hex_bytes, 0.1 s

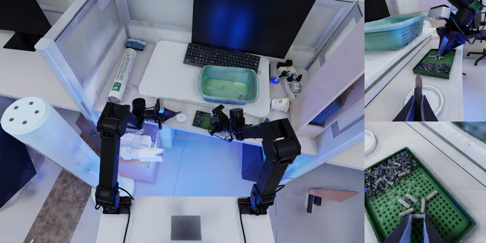R 184 912 538, -47 67 58, 80 3 61, 16. L -26 881 569, 99 10 14, 13 7 -99, 11. Camera 873, 2 86 51, 100 -2 0

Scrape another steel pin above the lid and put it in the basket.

82C7FD7A87F07DB811FFF800800800800800800FFF
